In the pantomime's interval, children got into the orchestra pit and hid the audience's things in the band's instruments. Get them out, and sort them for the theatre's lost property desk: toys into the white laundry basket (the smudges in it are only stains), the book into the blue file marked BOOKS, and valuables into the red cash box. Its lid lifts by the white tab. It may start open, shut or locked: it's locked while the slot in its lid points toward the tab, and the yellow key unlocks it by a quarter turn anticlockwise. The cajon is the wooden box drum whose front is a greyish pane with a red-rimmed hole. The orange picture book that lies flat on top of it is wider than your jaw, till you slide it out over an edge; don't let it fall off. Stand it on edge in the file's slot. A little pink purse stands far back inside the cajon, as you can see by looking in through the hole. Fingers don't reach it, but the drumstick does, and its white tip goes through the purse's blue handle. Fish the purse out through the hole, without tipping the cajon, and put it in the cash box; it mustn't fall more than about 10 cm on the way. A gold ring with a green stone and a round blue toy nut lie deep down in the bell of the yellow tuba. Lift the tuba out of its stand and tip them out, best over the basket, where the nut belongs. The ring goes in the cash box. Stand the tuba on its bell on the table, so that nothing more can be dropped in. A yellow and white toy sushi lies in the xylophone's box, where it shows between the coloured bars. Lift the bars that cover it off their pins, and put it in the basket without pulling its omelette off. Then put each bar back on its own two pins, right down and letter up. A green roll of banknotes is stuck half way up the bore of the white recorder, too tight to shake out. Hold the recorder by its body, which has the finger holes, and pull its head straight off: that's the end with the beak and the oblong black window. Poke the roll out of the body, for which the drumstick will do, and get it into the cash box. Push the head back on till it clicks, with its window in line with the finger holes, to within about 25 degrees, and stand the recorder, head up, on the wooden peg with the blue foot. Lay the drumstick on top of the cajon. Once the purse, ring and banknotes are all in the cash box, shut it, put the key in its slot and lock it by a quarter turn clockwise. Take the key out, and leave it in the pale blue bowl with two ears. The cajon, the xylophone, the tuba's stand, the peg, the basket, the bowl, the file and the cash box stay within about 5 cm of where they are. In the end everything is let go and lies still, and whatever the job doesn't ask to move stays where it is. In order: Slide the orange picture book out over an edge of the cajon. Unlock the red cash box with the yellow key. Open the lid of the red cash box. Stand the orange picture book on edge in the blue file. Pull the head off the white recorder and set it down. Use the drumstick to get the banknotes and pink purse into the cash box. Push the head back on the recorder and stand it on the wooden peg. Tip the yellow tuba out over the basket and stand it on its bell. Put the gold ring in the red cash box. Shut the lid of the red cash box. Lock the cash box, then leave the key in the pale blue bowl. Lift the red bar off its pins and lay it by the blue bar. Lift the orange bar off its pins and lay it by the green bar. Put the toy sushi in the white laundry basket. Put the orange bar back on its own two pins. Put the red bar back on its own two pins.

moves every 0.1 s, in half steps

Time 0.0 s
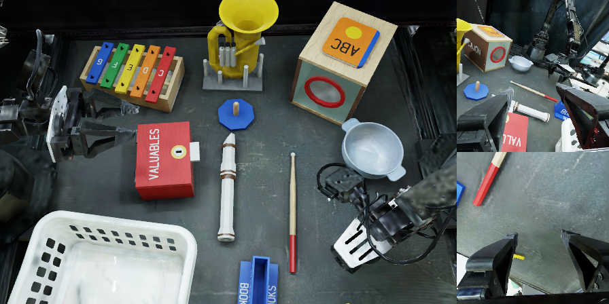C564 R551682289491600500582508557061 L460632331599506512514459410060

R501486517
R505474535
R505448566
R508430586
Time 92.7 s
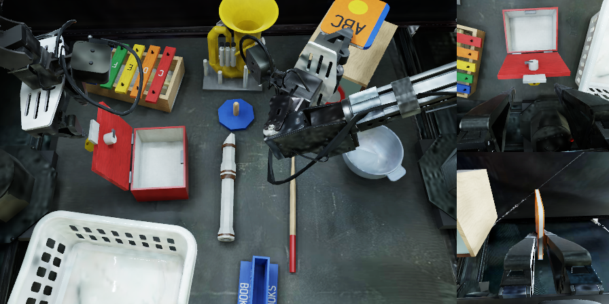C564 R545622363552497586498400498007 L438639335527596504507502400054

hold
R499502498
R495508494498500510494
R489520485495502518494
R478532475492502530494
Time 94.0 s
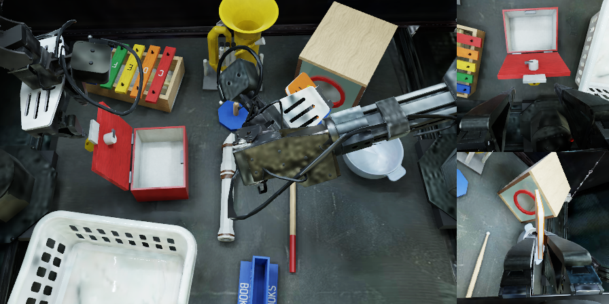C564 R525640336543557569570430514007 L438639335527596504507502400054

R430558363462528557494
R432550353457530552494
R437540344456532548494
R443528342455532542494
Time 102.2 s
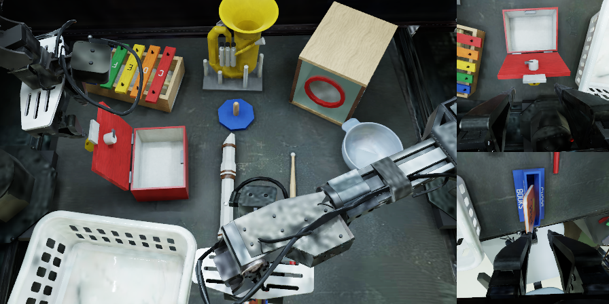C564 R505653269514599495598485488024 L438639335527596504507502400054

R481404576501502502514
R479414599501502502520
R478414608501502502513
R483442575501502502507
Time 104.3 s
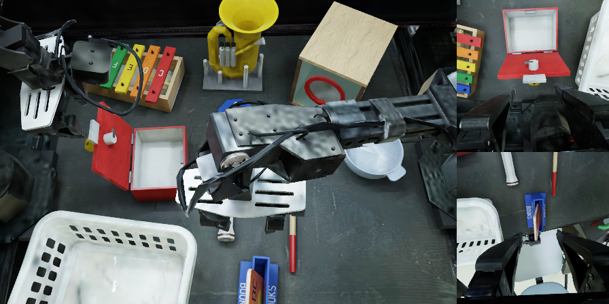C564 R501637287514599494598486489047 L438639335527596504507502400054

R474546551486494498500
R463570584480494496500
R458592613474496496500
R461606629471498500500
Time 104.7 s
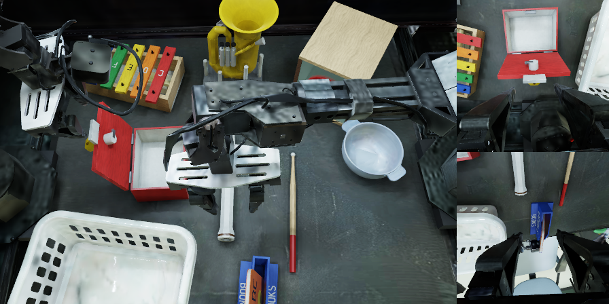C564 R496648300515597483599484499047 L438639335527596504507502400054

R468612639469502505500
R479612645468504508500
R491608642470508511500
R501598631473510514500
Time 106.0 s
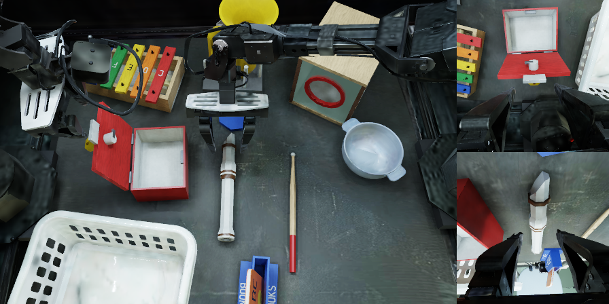C564 R494677338502591458600497498047 L438639335527596504507502400054

R500502504
R500502504
R500500504
R501500506
hold
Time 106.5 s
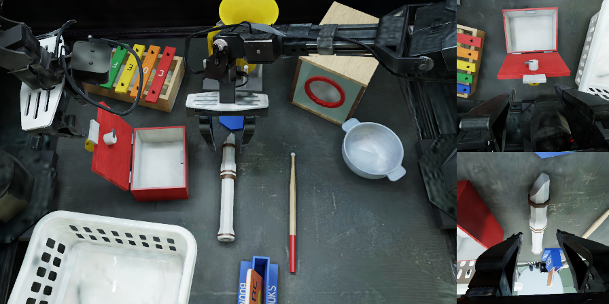C564 R494677338502590457600497497047 L438639335527596504507502400055

hold
hold
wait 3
R500508496
R500516491
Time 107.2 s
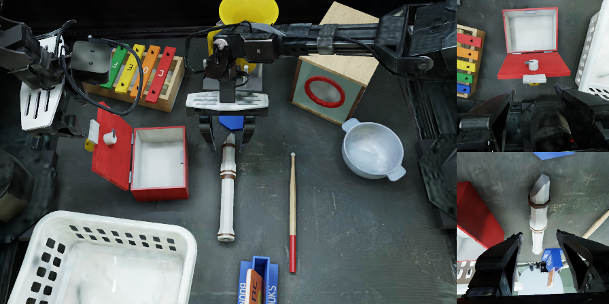C564 R494678339501590457600497497047 L438639335527596504507502400055

R500516491
R501518487
R501520487501498497500
R502522484
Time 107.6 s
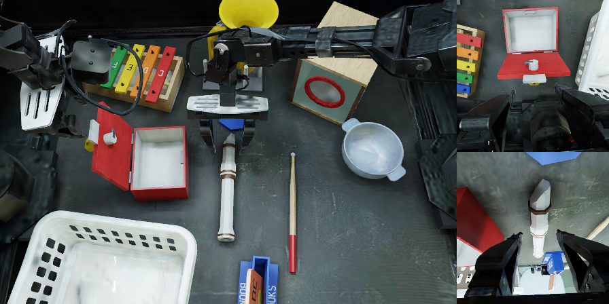C564 R494681339501590457600497496047 L438639335527596504507502400055

R501520482
R502520479
R503518481
R502510484
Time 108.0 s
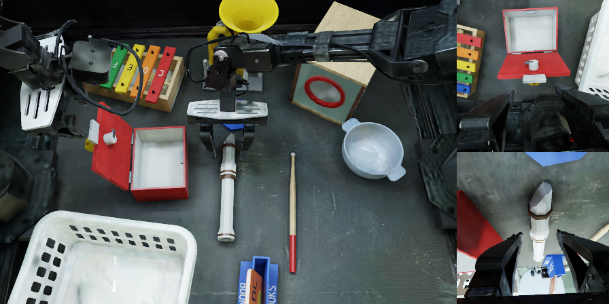C564 R494683338502590457600497496047 L438639335527596504507502400055

R502510484501498497500
R501512482
R501514482
R502514484
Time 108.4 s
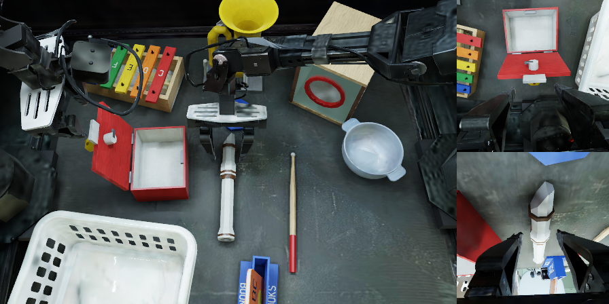C564 R494685337502591458600496497047 L438639335527596504507502400055

R502512484
R502510486
R502512484
R502514484
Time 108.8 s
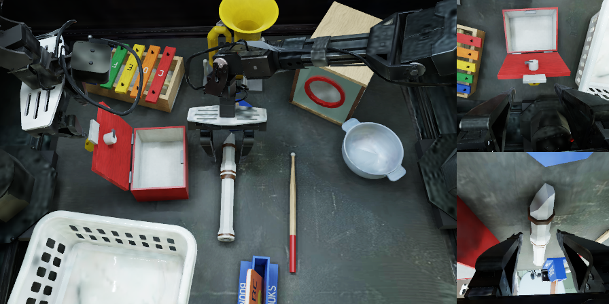C564 R494686336502591458600496496047 L438639335527596504507502400055

R502514484
R503514481
R503514483
R501512482
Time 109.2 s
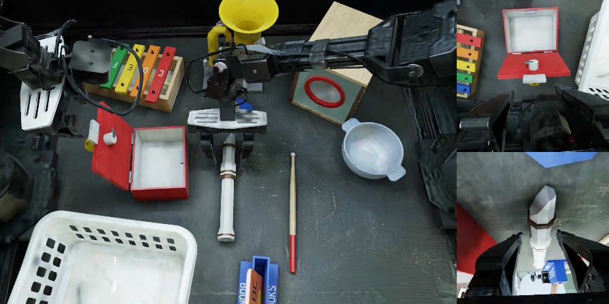C564 R494688336502591458600496496047 L438639335527596504507502400055

R502506484
R502504484
R502502486
R501504487
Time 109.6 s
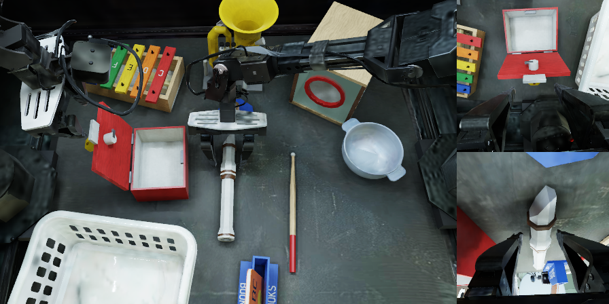C564 R494689335502591458600496496047 L438639335527596504507502400055

R501502487
R502502490
R500502496
hold
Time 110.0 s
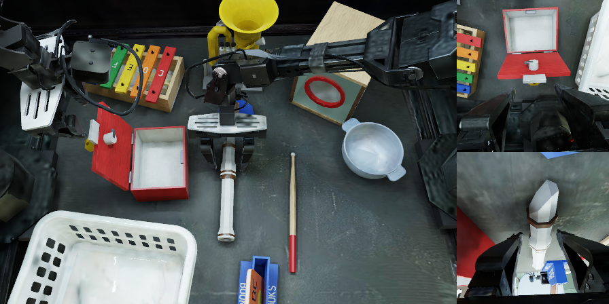C564 R494689334503591458600496497047 L438639335527596504507502400055

hold
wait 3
R500500500499500498460
R500500500500500500460
R498496501500500500467
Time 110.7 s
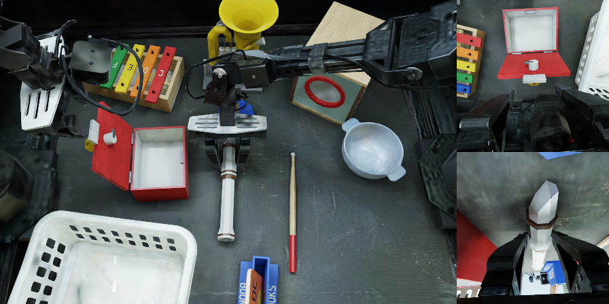C564 R494689334503591458600495497031 L438639335527596504507502400055

R498498501500500500470
R497498499500500500470
R496498502501500502470
R498498501
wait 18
R500486500
R499472498
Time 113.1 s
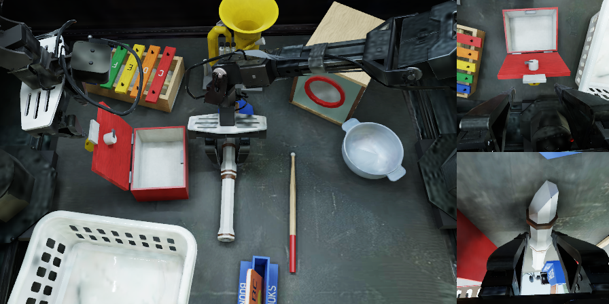C564 R495689333503591458600495497031 L438639335527596504507502400055

R498450501
R496432500
R492420501503502501490
R489414500506502504490
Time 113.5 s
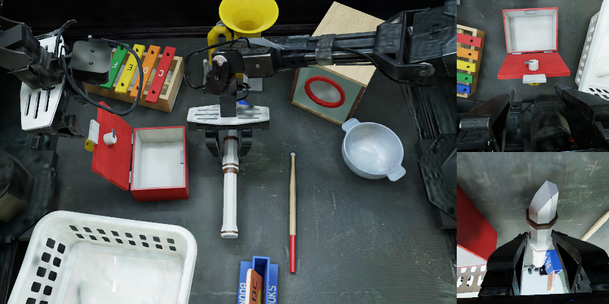C564 R495679333505591458600493497031 L438639335527596504507502400055

R498414495520508506490
R504416485535512509490
R515420476542514510490
R523426472543512509490
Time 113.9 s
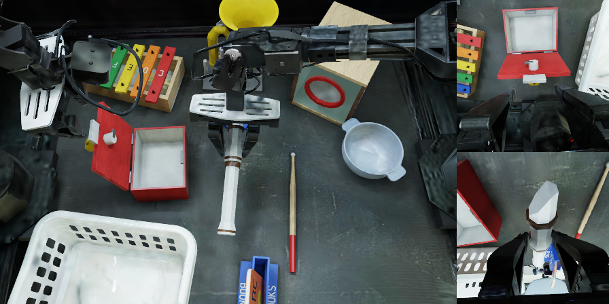C564 R497665331499597476599498489031 L438639335527596504507502400055

R530430474543512509490
R532432479544514511490
R538434481543514514490
R539438480544514515490
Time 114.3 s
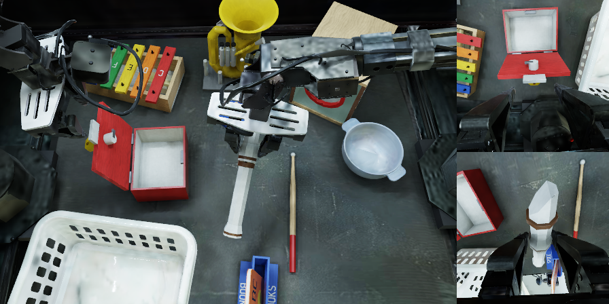C564 R504653326492600502598509480031 L438639335527596504507502400055

R543440483544514515490
R544442485545512517490
R546442486545512517490
R547446488543512518490
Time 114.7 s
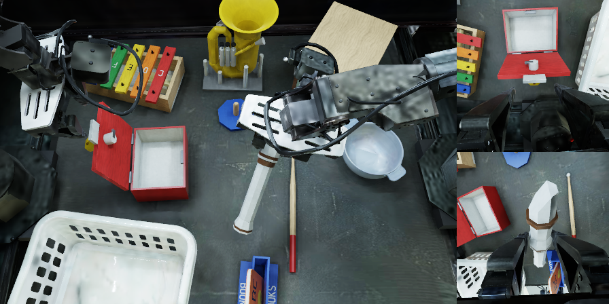C564 R513642322482594528594525475031 L438639335527596504507502400055

R540446487529506511490
R534448487517500503490
R518468496509500500490
R504486500
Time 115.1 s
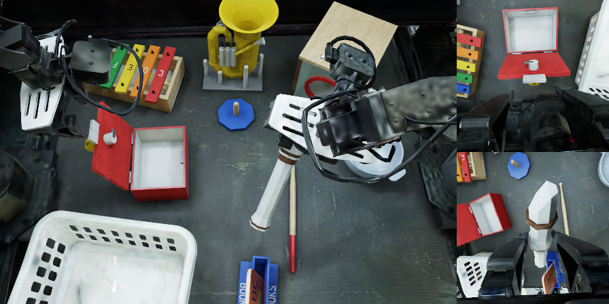C564 R519634320480591537593530477031 L438639335527596504507502400055

R492496501
R492500501
R489500500
R490500502
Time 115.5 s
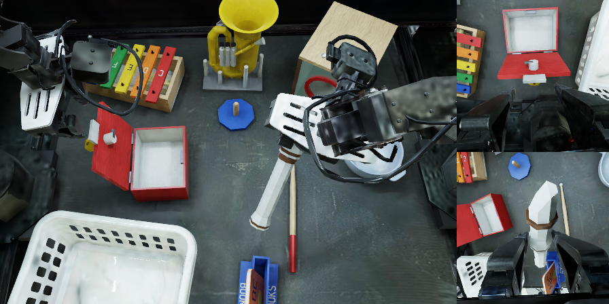C564 R519634320480591537592530477031 L438639335527596504507502400055

R491500500
R493504499
R496506500
R497506499
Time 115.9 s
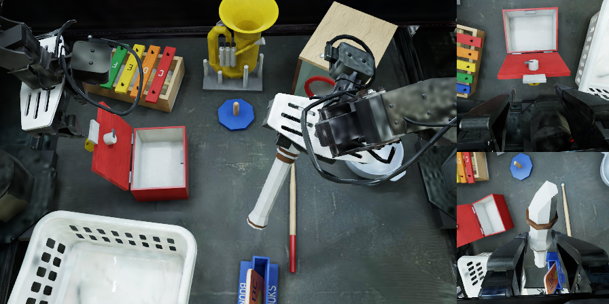C564 R518634320479590538592531477031 L438639335527596504507502400055

hold
hold
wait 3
L505500498499502498500
L517502488494504496500
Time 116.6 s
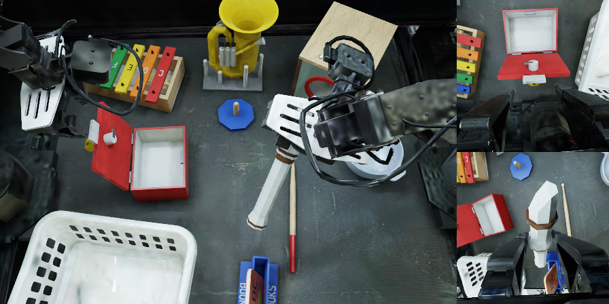C564 R518634320479590538592531477031 L438639335528596503506501400055

L534502474488508492500
L552504459479512487500
L570500447474514481500
L585494436470514476500
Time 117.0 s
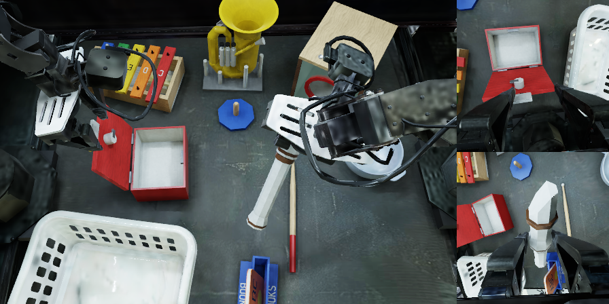C564 R518634320479590538592531477031 L447640328535593489500488401055

L596490431466512473500
L603486426463510471500
L611480429461506467500
L614476436461500467500
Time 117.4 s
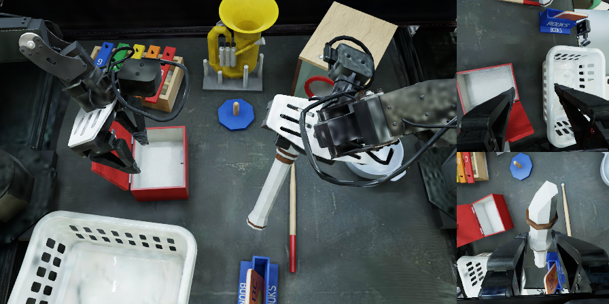C564 R518634320479590538592531477031 L465639317549581468492468406055

L615474444461494467500
L617474457462488469500
L611478470465482472500
L606482481469478474500
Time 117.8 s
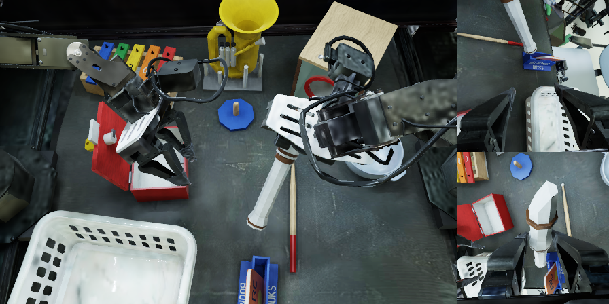C564 R518634320479590538592531477031 L484638311564564457492450414055

L597488492472476477500
L589492502477474482500
L576496508480474485500
L563500509486476489500
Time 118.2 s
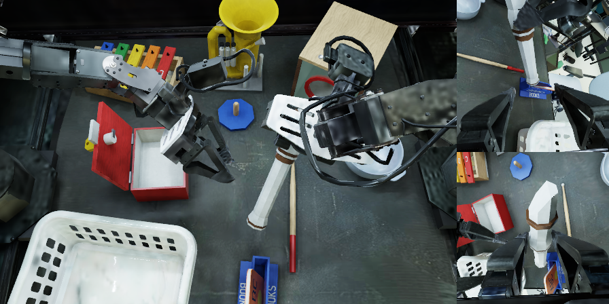C564 R518634320479590538592531477031 L499639313576552461501439421055

L551502510490480491500
L538500507492486492500
L526496504496492495500
L513488499
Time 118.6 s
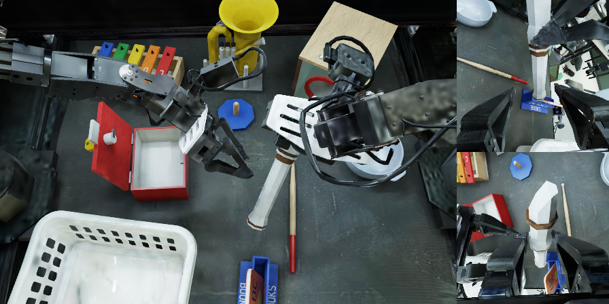C564 R518634320479590538592531477031 L504642315580549466508436424055

L506484493
L503484492
L502484490
L503484492
L503484492
L502484495
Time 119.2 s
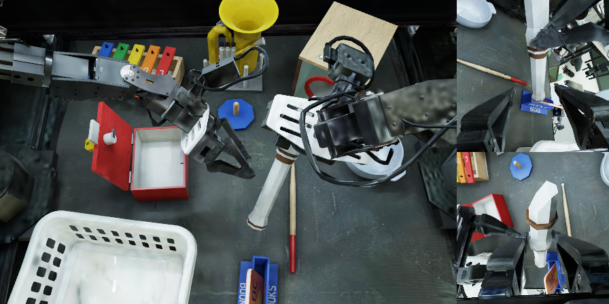C564 R518634320479590538592531477031 L505641315580549466507436424055

L500488496
L499488498
L499492498
L499496498
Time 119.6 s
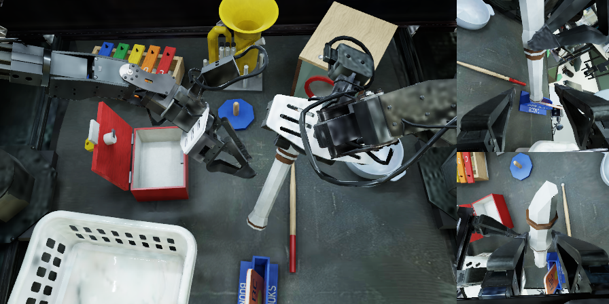C564 R518634320479590538592531477031 L505640314581548466506436424055

hold
hold
hold
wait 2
L507506497497500499489
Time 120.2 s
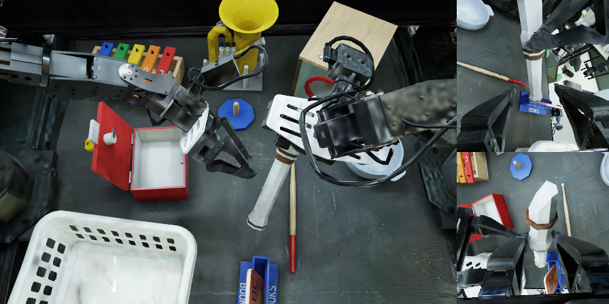C564 R518634320479590538592531477031 L505640314581548466506435424053

L516510491497500499489
L527522488497500499493
L532528484
L527528488
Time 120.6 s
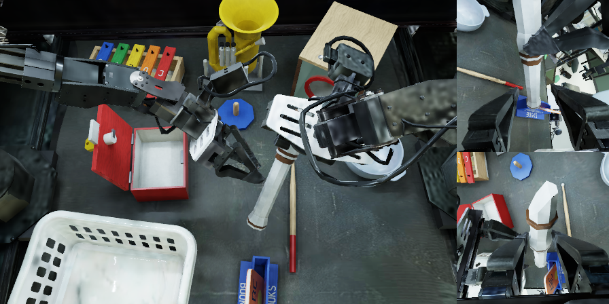C564 R518634320479590538592531477031 L509642312582546465505434425044

L524522489
L521518493
L518518492
L514514496
